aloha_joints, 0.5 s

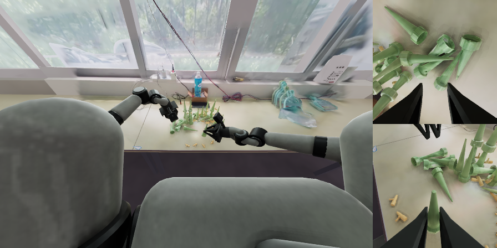R joints -36 65 -67 -115 44 -5 -13, 457 -55 78, 44 80 -42, 87 -49 -3, 15. L joints -34 40 -26 -92 -37 -44 -76, 558 136 89, 14 -28 -95, -39 86 -31, 32. Torso joints 549. Base. Camera 66 57 531, 70 0 -71, 0 -100 0
[-0.593, 0.691, -0.458, -1.609, -0.638, -0.772, -1.318, 0.36, -0.622, 1.135, -1.170, -2.002, 0.773, -0.086, -0.222, 0.16, 0.549, 0.000, 0.000, 0.000]

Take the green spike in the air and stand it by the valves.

[-0.622, 0.597, -0.456, -1.525, -0.964, -0.988, -1.214, 0.36, -0.618, 1.086, -1.184, -1.973, 0.698, -0.044, -0.173, 0.11, 0.549, 0.000, 0.000, 0.000]
